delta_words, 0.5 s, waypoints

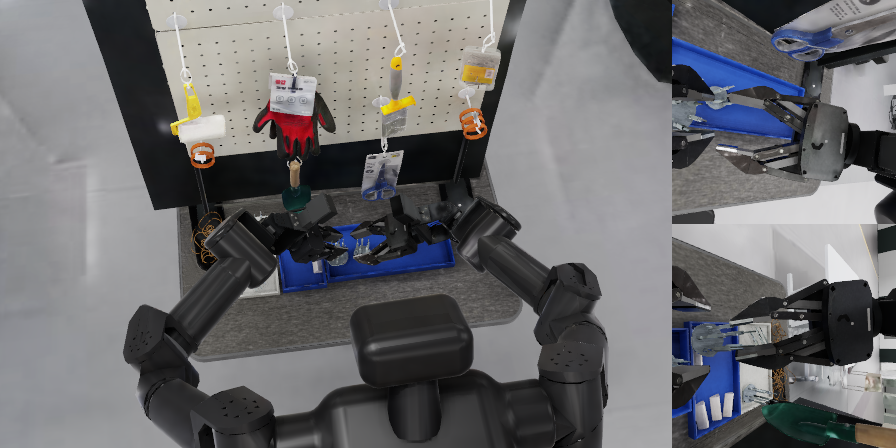R 49 1616 778, -88 46 -8, -10 -1 100, 50. L 1 1594 772, 67 71 22, 31 1 -95, 27. Camera 1761, 0 89 46, 100 0 0

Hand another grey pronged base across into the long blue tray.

R left 44 down 22 near 4 tipaway 1 tipleft 3 close 4 L up 1 ccw 1 close 27
